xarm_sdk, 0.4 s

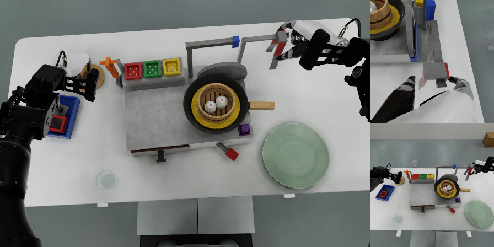R 577 -247 133, 10 68 -73, 99 -3 11, 57, tips 0 113 196, 3 185 209, -15 120 160, -37 126 155, -58 132 150. L 583 304 23, 6 -6 -100, 98 -20 7, 21, tips 6 107 200, 7 163 213, 18 115 159, 40 119 155, 62 123 151. Camera 146 -8 861, 30 2 -95, -5 -100 -4
right.set_servo_cartesian([577.0, -246.9, 132.9, 171.7, -42.4, 94.0])
right.set_gripper_position(502)
right.move_thumb(-0.4, 112.7, 196.2)
right.move_index(2.8, 184.9, 209.4)
right.move_middle(-15.5, 120.5, 159.5)
right.move_ring(-37.0, 126.3, 154.6)
right.move_little(-58.4, 132.2, 150.4)
left.set_servo_cartesian([582.5, 303.6, 22.6, 176.0, 2.9, 78.4])
left.set_gripper_position(179)
left.move_thumb(5.8, 106.8, 199.8)
left.move_index(7.2, 163.3, 212.7)
left.move_middle(18.2, 114.7, 159.2)
left.move_ring(40.4, 119.3, 155.0)
left.move_little(62.3, 123.1, 151.1)

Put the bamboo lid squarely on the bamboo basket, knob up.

right.set_servo_cartesian([576.7, -255.6, 136.5, 171.7, -42.4, 94.1])
right.set_gripper_position(553)
right.move_little(-58.4, 132.2, 150.3)
left.set_servo_cartesian([581.9, 303.2, 34.2, 176.0, 2.9, 78.4])
left.set_gripper_position(0)
